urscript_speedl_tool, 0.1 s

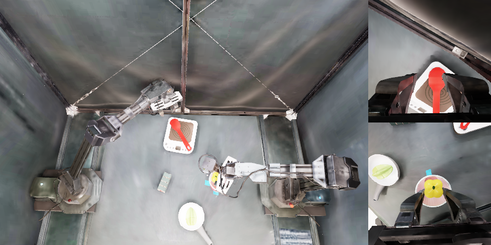R 179 1110 252, -20 98 9, 40 0 92, 42. L -57 1119 580, -1 100 2, 88 -1 47, 43. Camera 1233, 2 90 42, 100 -2 0

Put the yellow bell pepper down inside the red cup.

speedl(in_tool([-0.008, 0.001, 0.049, 0.00, 0.00, 0.00]), a=5) # right
rq_move(255) # right
speedl(in_tool([0.000, 0.000, 0.000, 0.00, 0.00, 0.00]), a=5) # left
rq_move(93) # left
